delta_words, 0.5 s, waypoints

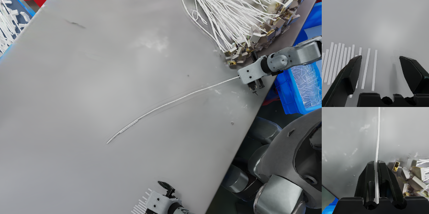R 288 692 260, -36 93 5, -39 -20 90, 3. L -19 738 -139, -55 77 33, 50 -1 86, 63. Camera 773, 0 98 21, 100 0 0

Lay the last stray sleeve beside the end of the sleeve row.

R right 18 down 2 near 5 tipaway 1 ccw 3 tipright 1 close 3 L left 46 up 21 away 70 tipaway 1 ccw 13 tipleft 2 open 3
